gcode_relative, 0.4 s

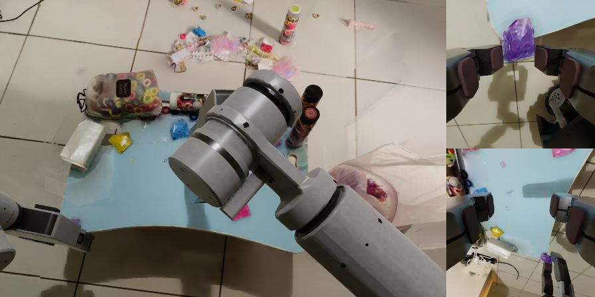R 535 -26 127, 16 18 -97, -99 0 -17, 101. L 407 266 10, 0 0 -100, -25 -97 0, 50. Base. Camera 277 -34 884, 37 -6 -93, -4 -100 5

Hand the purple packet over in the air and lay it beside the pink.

T1 G91 G1 X0.0 Y0.0 Z0.0 A0.0 B0.0 C0.0 S100.9
T2 G91 G1 X28.6 Y-21.0 Z30.1 A-0.1 B-0.5 C0.0 S49.3
M100 (base) 0.0 0.0 0.1
